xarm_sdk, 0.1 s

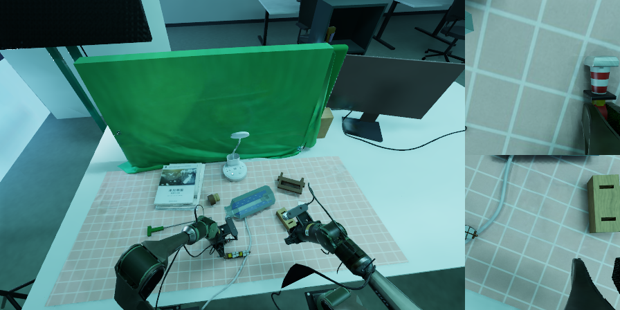R 222 -209 160, 40 15 -91, 36 -93 0, 28. L 247 71 22, 6 -19 -98, -95 -30 1, 8. Camera -42 31 916, 66 -4 -75, -8 -100 -2
right.set_servo_cartesian([221.7, -209.2, 160.5, 179.9, -25.2, 21.4])
right.set_gripper_position(238)
left.set_servo_cartesian([246.6, 70.7, 22.0, 179.7, -11.7, -72.7])
left.set_gripper_position(66)

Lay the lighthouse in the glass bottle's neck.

right.set_servo_cartesian([221.7, -209.2, 160.5, 179.9, -25.1, 21.4])
right.set_gripper_position(245)
left.set_servo_cartesian([271.8, 77.7, 47.2, 180.1, -11.8, -71.9])
left.set_gripper_position(19)
